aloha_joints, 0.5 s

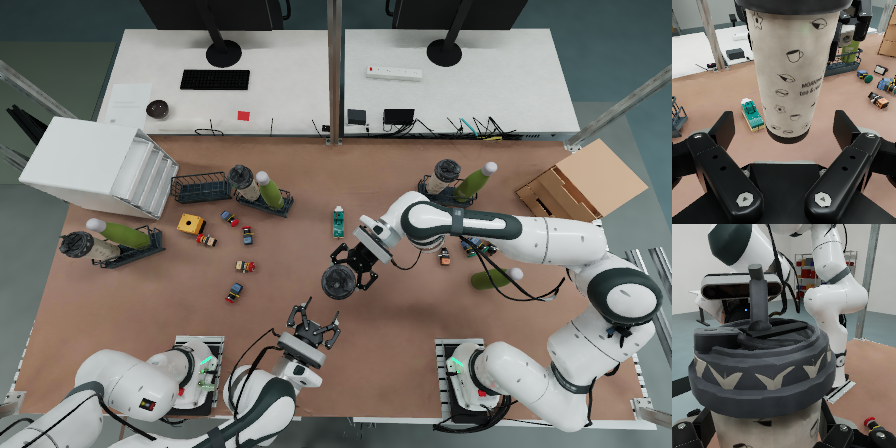R joints 142 -50 -93 -125 34 126 -111, 256 -17 356, -69 69 -21, 71 71 0, 80. L joints -21 -26 -62 -148 89 143 -135, 200 20 320, 85 -43 -30, -46 -89 -2, 87. Camera 181 -8 1168, 30 -1 -95, 0 -100 1
[-0.359, -0.456, -1.091, -2.588, 1.560, 2.503, -2.365, 0.99, 2.470, -0.880, -1.616, -2.181, 0.594, 2.195, -1.936, 0.91]

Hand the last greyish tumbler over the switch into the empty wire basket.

[-0.284, -0.393, -1.201, -2.567, 1.640, 2.409, -2.474, 1.00, 2.470, -0.880, -1.615, -2.182, 0.594, 2.199, -1.936, 0.44]
